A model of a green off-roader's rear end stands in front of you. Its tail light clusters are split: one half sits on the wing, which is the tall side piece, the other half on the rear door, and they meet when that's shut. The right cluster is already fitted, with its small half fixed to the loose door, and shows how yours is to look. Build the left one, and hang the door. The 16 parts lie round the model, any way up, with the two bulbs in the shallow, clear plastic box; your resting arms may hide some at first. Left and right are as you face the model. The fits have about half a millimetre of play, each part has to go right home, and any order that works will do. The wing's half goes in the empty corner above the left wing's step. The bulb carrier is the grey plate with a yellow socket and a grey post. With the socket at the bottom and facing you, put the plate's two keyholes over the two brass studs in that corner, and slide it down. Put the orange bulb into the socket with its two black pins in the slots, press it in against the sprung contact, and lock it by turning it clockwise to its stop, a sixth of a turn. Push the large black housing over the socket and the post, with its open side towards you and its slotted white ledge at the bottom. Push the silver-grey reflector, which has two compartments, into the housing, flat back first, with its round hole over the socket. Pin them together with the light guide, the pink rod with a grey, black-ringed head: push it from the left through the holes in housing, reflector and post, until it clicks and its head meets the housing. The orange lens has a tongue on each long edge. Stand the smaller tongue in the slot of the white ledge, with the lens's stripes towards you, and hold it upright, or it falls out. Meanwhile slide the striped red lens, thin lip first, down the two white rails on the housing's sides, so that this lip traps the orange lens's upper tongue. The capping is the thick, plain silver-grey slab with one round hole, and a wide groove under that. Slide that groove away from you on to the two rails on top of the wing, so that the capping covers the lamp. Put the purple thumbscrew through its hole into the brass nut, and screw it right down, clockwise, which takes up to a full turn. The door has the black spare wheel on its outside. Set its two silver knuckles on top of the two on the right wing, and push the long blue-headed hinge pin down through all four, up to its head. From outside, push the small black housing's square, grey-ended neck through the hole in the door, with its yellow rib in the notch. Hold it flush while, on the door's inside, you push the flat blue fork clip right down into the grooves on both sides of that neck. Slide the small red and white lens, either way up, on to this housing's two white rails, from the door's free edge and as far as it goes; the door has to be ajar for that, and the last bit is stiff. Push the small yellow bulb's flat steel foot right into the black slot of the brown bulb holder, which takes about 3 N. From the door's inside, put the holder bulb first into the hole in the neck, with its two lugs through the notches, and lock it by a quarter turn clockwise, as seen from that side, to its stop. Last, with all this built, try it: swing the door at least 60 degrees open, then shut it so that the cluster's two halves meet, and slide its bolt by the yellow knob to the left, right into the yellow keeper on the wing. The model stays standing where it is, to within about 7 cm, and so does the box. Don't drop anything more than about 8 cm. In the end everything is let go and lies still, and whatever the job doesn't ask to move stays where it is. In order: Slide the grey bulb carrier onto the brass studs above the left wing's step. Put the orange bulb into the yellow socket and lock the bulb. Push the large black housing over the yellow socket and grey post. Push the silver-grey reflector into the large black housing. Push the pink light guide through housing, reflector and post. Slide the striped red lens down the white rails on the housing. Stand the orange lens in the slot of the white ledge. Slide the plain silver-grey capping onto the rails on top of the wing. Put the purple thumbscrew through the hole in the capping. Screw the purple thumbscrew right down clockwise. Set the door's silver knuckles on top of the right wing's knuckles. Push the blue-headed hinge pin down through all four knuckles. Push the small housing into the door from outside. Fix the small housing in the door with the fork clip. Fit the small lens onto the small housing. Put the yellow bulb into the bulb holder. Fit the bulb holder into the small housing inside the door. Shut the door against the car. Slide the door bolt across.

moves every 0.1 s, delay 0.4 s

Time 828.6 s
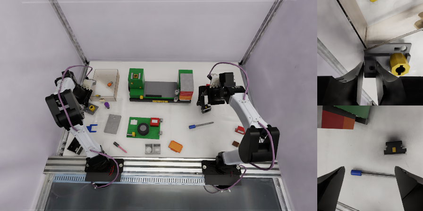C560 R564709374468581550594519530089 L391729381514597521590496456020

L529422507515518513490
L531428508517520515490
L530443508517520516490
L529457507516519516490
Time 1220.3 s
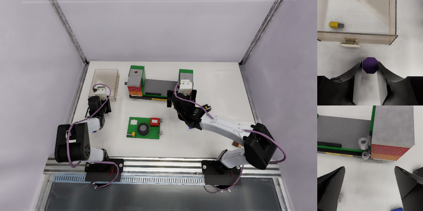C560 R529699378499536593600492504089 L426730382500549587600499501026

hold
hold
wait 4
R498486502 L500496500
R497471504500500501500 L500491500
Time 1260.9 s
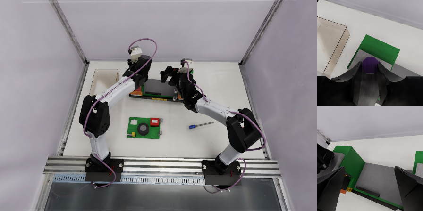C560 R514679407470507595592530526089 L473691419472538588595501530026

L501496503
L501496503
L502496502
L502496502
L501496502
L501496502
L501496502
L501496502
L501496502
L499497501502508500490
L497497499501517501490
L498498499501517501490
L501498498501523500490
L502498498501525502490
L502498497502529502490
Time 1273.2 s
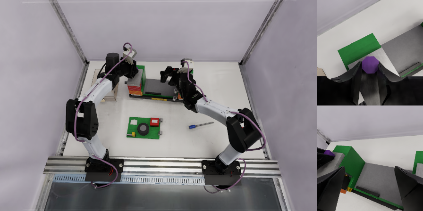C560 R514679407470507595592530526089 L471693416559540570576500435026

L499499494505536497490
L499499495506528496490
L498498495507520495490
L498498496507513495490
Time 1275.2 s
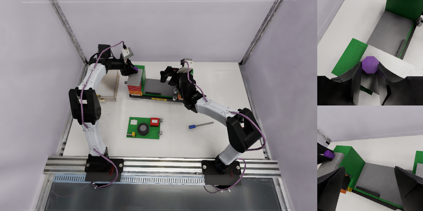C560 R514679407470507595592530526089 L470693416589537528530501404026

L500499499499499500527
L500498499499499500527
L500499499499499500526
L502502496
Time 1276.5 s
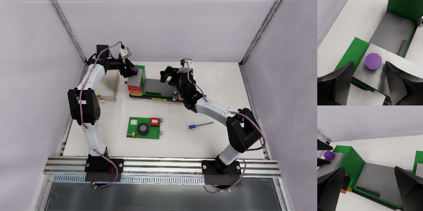C560 R514679407470506595592530526089 L469694414588536531533499406073

L494498516502467500500
L494492518503466499500
L492492519503465499500
L490492520503464499500
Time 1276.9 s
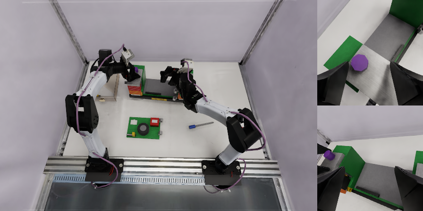C560 R514679407470506595592530526089 L472693411581538545549498413074

L488492520503464499500
L487492518504464499500
L486492517504463499500
L485493516504463499500
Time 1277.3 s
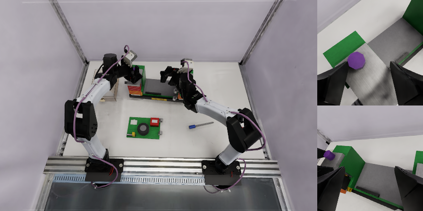C560 R514679407470506595592530526089 L474693411569539562568498426074

L485492515505463499500
L484494516504463499500
L484496516503462500500
L483496515503462500500
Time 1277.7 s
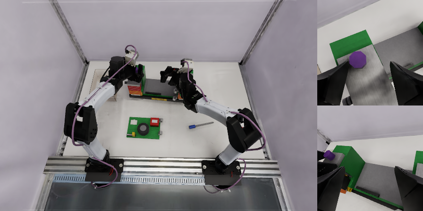C560 R514679407470506595592530526089 L475693412549540578585497448074

L483496515503462500500
L484499514503462500470
L483504512501462501470
L483506510501462501478
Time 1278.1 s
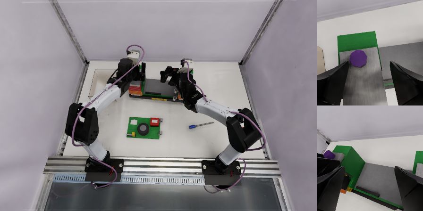C560 R514679407470506595592530526089 L476692413523540589597498476074

L487506508500463501500
L489507506501472501460
L489507505501480502460
L494506504501488501467
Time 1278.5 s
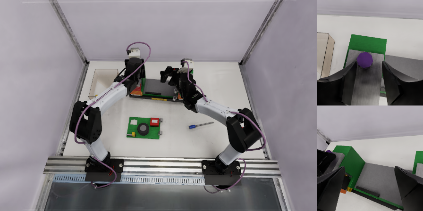C560 R514679407470506595592530526089 L475690416496538592600497506044

L499506505501493501475
L500506505500494502475
L500506505500495502475
L500506505500496503490
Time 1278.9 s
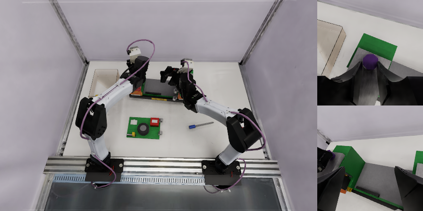C560 R514679407470506595592530526089 L473690417478538590597497525026

L499506505
L499506505
L499506505
L501506504
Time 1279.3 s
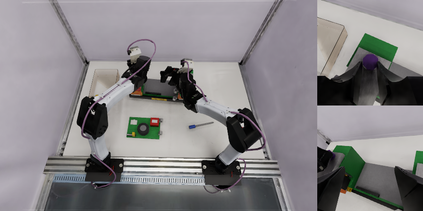C560 R514679407470506595592530526089 L474690417473537589596499529026

L502506503
L502506503
L502506503
L502506503
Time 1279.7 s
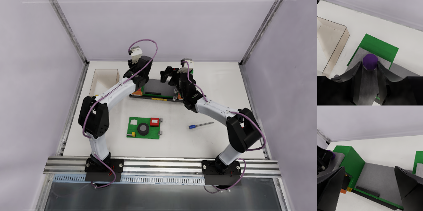C560 R514679407470506595592530526089 L474690417472536589595500530026

L502506503
L502505503
L502505503
L501505503
L501505503
L499501501500509500506
L496497499501517501500
L497497499501525501500
L498497498500531501500
L500498498500532503500
L501497498501533504500
L501498497501533504500
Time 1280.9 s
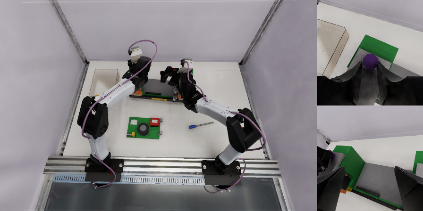C560 R514679407470506595592530526089 L473690418476535591597499526026

L500497497501534504500
L501497497502534504500
L501498496503534505500
L502499497503533505500
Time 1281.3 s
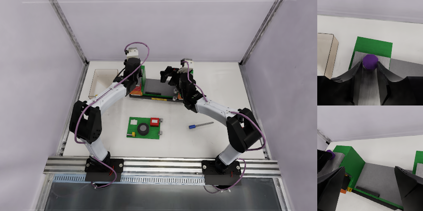C560 R514679407470506595592530526089 L472690417505536593600498496026

L503501499503533505500
L503501498503533505500
L503500498503533505500
L503500498503533505500
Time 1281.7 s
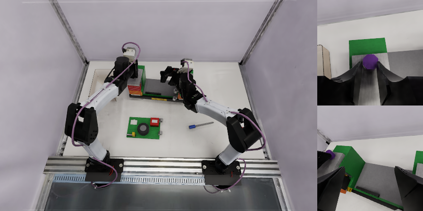C560 R514679407470506595592530526089 L472690416532537587594497467026

L503500498504533504500
L503500497504533504500
L503500497505533504500
L503499497505532504500
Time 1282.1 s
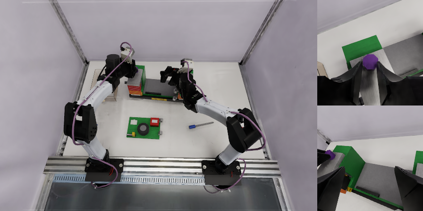C560 R514679407470506595592530526089 L471690416556536575581496442026

L502499497506532503500
L502499497506531503500
L502499497507531503500
L502499497507523503500
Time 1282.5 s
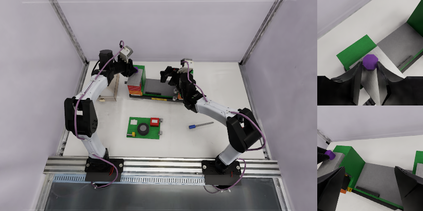C560 R514679407470506595592530526089 L470690415575536555561495421026

L502498497508515503500
L501498497508507503500
L499499499507504503500
L498498499506503503500
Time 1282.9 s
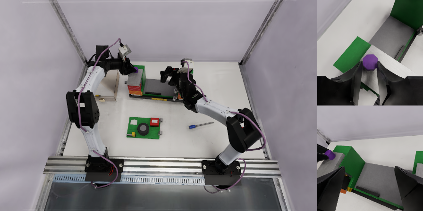C560 R514679407470506595592530526089 L469690416588535532537493407026

L498498500506502502500
L499498500505502502500
L499498500503501502500
hold
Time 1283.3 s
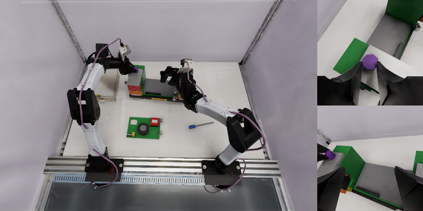C560 R514679407470506595592530526089 L469691416589535529533496406026

L499498500
hold
hold
hold
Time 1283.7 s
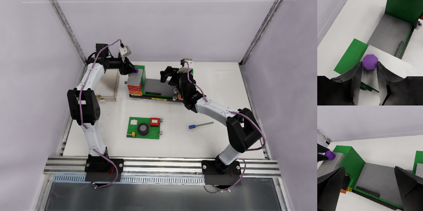C560 R514679407470506595592530526089 L468691416589535528530500405026

L499498501500499500526
L499499501500499500526
L500498500500499499522
L502496498
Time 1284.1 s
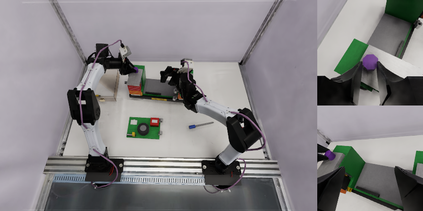C560 R514679407470506595592530526089 L468691416589535528530500405026

L503496497499501497500
L503497495498501497500
L503498494498501497500
L505497493498496497508
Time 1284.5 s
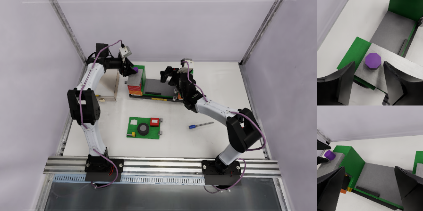C560 R514679407470506595592530526089 L468691417588537531532503405051

L507497492499491498508
L507493491500488498506
L505485497503482500500
L504486501503478500500
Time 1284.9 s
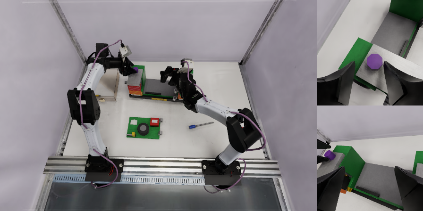C560 R514679407470506595592530526089 L468692417588537531533502406053

L500488506503473500500
L497488509504471499500
L495486511504469499500
L494485511505469499500
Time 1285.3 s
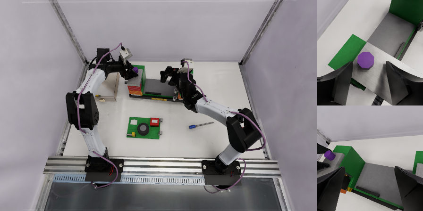C560 R514679407470506595592530526089 L470693413585536538542498409059

L493485511505468499485
L492486510505468499485
L491486509504468499488
L494487506504469498500
